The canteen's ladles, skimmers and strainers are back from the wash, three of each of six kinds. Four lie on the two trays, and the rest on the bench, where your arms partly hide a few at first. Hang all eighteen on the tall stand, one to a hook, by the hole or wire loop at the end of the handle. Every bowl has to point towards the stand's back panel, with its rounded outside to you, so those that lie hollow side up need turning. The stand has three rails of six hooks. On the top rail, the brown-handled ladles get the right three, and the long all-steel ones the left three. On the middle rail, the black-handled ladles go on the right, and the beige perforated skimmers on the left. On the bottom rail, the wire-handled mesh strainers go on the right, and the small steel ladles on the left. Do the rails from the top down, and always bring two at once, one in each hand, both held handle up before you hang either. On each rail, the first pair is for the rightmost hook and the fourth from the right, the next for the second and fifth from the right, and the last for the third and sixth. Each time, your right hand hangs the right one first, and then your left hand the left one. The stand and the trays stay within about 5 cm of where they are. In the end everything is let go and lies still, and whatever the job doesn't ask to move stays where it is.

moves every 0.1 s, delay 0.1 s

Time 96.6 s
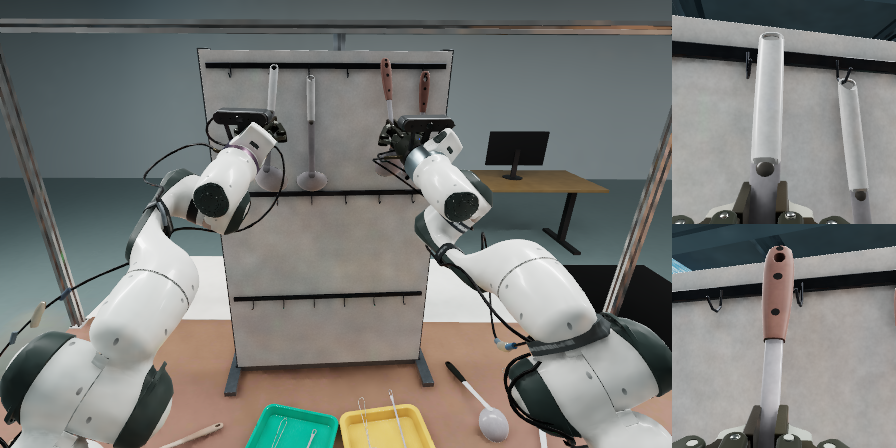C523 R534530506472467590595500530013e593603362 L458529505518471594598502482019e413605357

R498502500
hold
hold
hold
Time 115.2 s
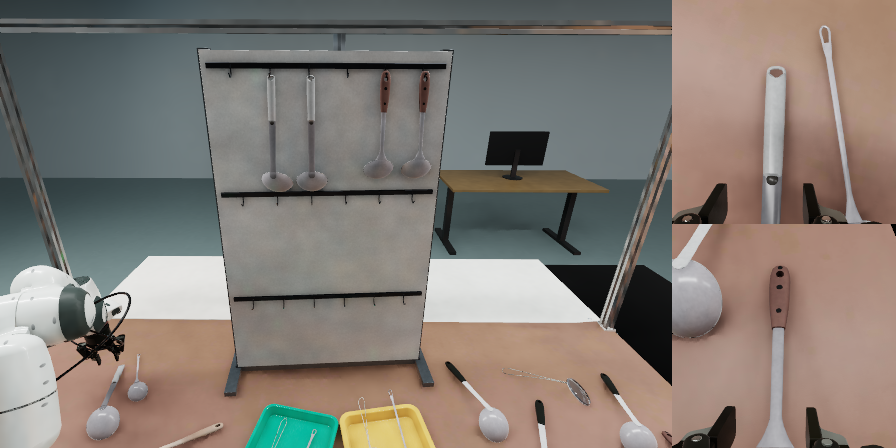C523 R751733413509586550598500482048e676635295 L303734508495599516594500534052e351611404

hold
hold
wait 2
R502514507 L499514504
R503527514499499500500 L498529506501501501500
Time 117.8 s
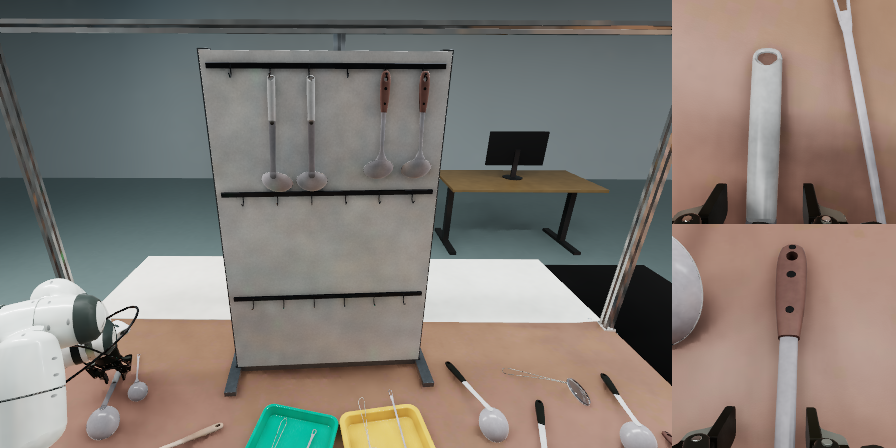C523 R750756425507586550599501484048e693644307 L303756510493599515595502533052e347623415

R510498502 L494510510
R507499501 L496509507
R504500500 L498505504
R501500499 L500501502
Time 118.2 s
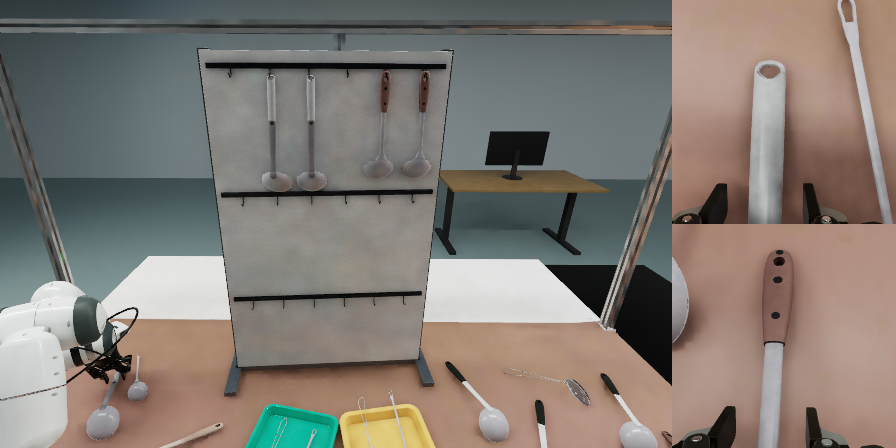C523 R753755426508586550599500483048e694644308 L301760512494598517594500533052e346625416

L501498500
R499499498 L502496499
R499499498 L502496498
R499499498 L502497497
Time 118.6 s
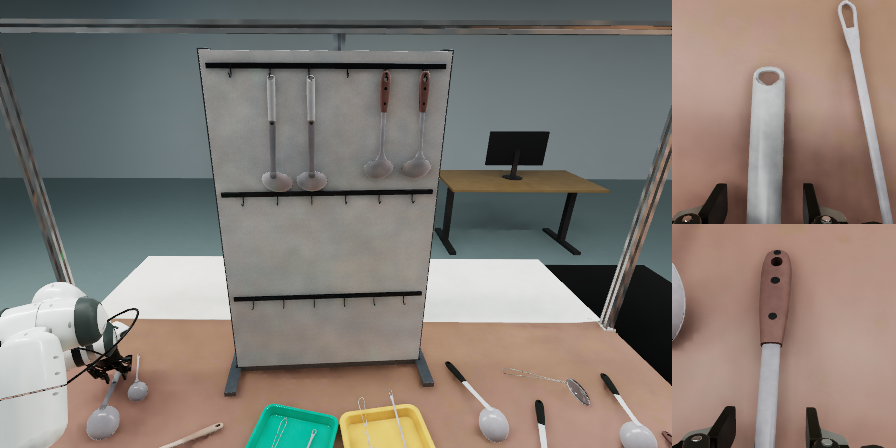C523 R753756426508586550599500483048e694645308 L301760513494598517594500533052e346626417

R499499499 L502497497
R499499498 L501497497
R499499498 L501497497
R499499498 L501497497
R499499499 L501497497
R499499498 L502497497
R499499498 L502498496
R499499498 L502499496
R499499499 L502500496
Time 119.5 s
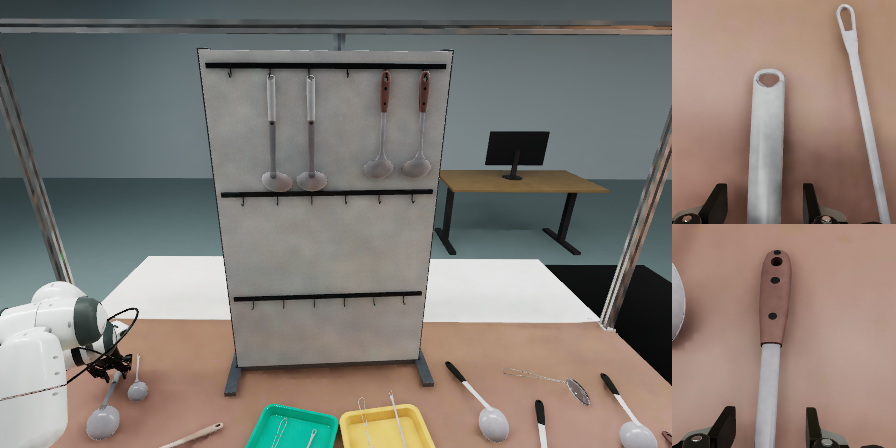C523 R753756426508586550599500483048e694645308 L301759513494598518594500533052e346625417

L501500498
hold
hold
hold
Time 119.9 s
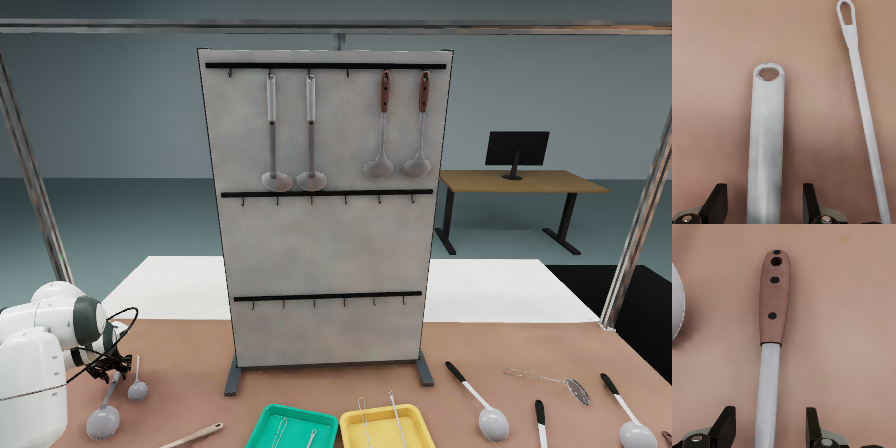C523 R753756426508587549599500483048e694644308 L301759512494598517594500533052e346625416

R499499499499500500460 L500501500500501500460
R499499499500500500460 L500501500500501500460
R499499499500500501460 L500501500500501500460
R499500500500500501467 L500500500500500500465
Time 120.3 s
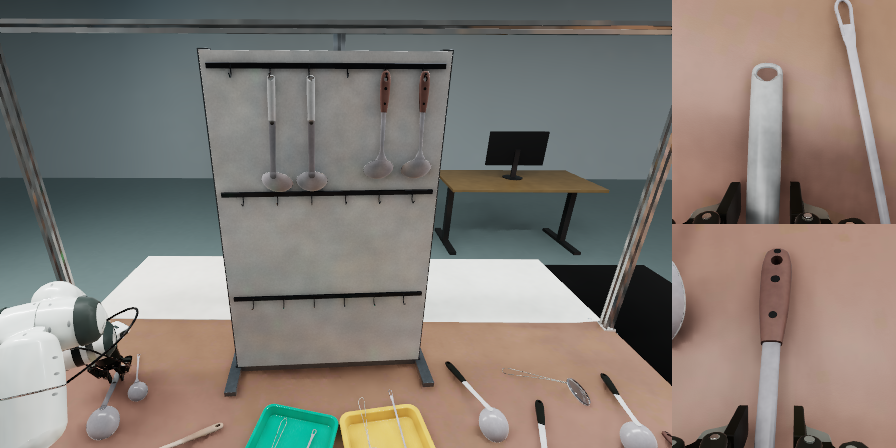C523 R753755426508587549599500484017e694644308 L302759512494598517595500532025e346625416

R499500500500500501482 L500500500500500500475
R499500501500500501487 L500500500500500500475
R500500501500500501487 L500500500500500500475
R500500501500500501487
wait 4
R500489500 L500489500
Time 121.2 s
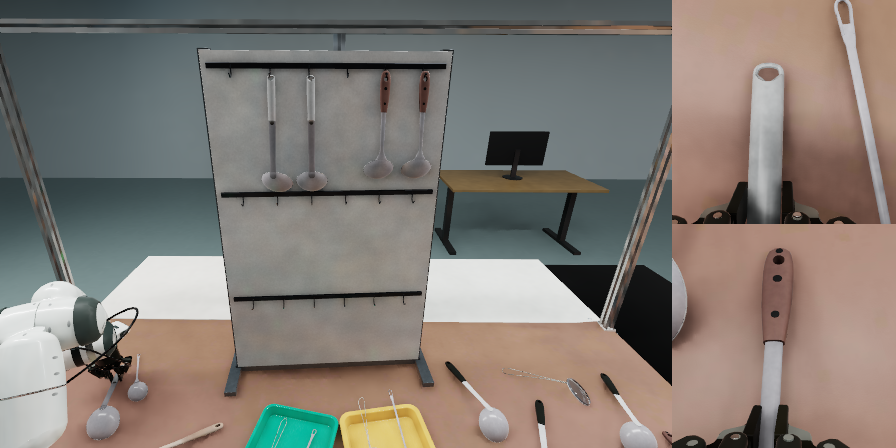C523 R753755426508587549599500483013e694644308 L302759512494598517595500532025e346624416

R500477500 L500477500
R500467500 L500466500
R499462498 L500458499
R498461495 L500455498
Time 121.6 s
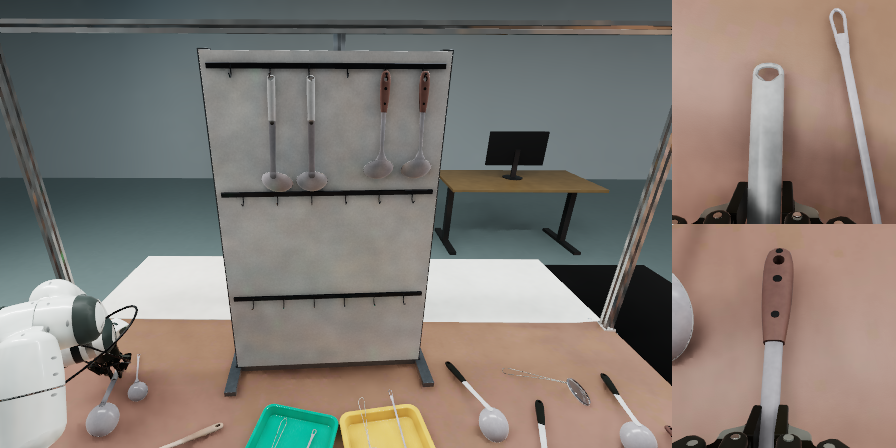C523 R754747427507586550598502482013e691642306 L302753513495598518595499532025e347622414

R497462494 L499455496
R497475494 L499469495
R498487495 L498482495
R498498496 L498494496
